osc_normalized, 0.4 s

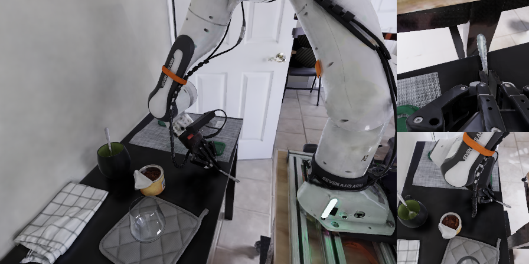R 331 -88 16, -71 20 -67, 27 96 0, 7. Camera 184 503 559, 28 -79 -54, -95 -31 -4

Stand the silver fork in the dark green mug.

[-0.002, 0.001, 0.274, 0.000, 0.000, 0.000, 0.99]
